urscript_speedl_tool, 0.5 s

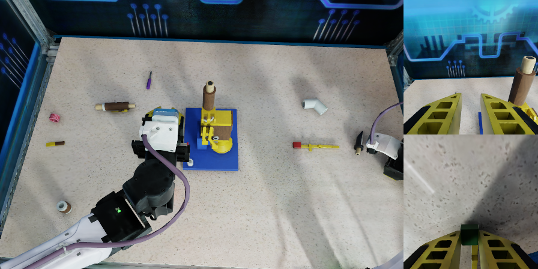R 526 812 279, 6 100 -2, 56 -2 83, 17. L -67 535 297, 3 5 100, 100 4 -3, 18. Camera 826, 1 90 43, 100 -1 0

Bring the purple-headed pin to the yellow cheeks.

speedl(in_tool([0.000, 0.000, 0.000, 0.00, 0.00, 0.00]), a=5) # right
rq_move(255) # right
speedl(in_tool([-0.081, -0.093, 0.035, 0.00, -0.39, 0.10]), a=5) # left
rq_move(208) # left
